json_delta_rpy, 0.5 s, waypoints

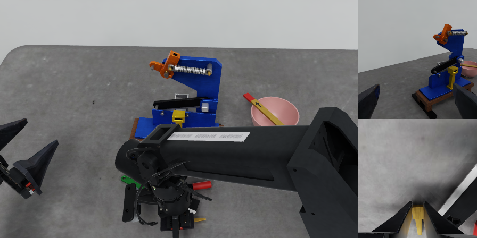R 234 -17 14, 3 -15 -99, 100 3 3, 12. L 294 231 211, 81 -59 0, -59 -81 1, 80. Camera -39 -9 618, 67 0 -74, 0 -100 0

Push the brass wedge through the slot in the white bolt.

{"right": {"position": {"x": -4.0, "y": 3.2, "z": 1.4}, "rotation": {"roll": 0.6, "pitch": 0.6, "yaw": -0.1}, "grip": 0.27}, "left": {"position": {"x": 0.0, "y": 0.1, "z": -0.2}}}
